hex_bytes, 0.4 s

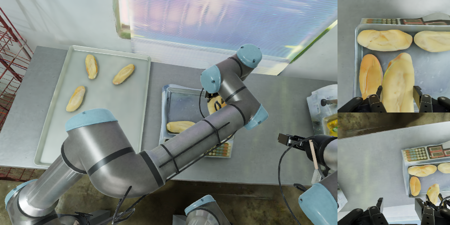R 457 554 166, 10 89 45, -98 1 19, 61. L 307 762 394, 0 100 -1, -100 0 4, 58. Camera 972, 12 91 39, 99 -13 0

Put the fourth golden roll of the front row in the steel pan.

8008008008008008004DE7FF80291E80080080057F
